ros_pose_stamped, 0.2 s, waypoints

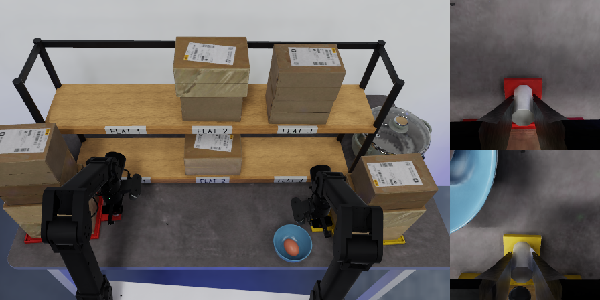R 282 -331 31, 1 -11 -99, 99 11 0, 20. L 306 327 32, -1 12 -99, -99 -10 0, 20. Camera -246 -16 1084, 61 -1 -79, 2 -100 2
right_pose: {position: {x: 0.2824, y: -0.3314, z: 0.0305}, orientation: {x: 0.666, y: 0.744, z: -0.036, w: 0.041}}
right_gripper: {position: 0.0205}
left_pose: {position: {x: 0.3058, y: 0.3272, z: 0.0319}, orientation: {x: -0.741, y: 0.669, z: 0.043, w: 0.040}}
left_gripper: {position: 0.0200}

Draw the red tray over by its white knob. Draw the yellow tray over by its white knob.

right_pose: {position: {x: 0.2826, y: -0.3314, z: 0.0305}, orientation: {x: 0.666, y: 0.744, z: -0.035, w: 0.041}}
right_gripper: {position: 0.0078}
left_pose: {position: {x: 0.3057, y: 0.3272, z: 0.0319}, orientation: {x: -0.742, y: 0.668, z: 0.043, w: 0.039}}
left_gripper: {position: 0.0140}
